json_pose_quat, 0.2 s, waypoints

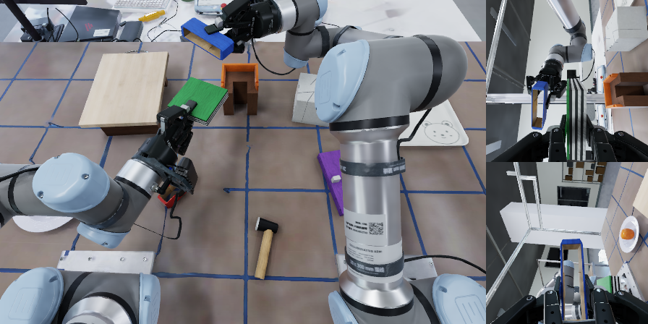R 529 83 369, -55 83 6, 6 11 -99, 30. L 385 125 286, 91 -42 1, 1 0 -100, 21. Camera 4 -2 725, 49 2 -87, 2 -100 -1
{"right": {"position": [0.529, 0.083, 0.369], "rotation": [0.707, -0.645, -0.234, 0.168], "gripper": 0.030}, "left": {"position": [0.385, 0.125, 0.286], "rotation": [0.383, -0.381, 0.593, -0.598], "gripper": 0.021}}

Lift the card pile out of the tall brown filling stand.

{"right": {"position": [0.512, 0.070, 0.327], "rotation": [0.664, -0.655, -0.259, 0.250], "gripper": 0.000}, "left": {"gripper": 0.000}}
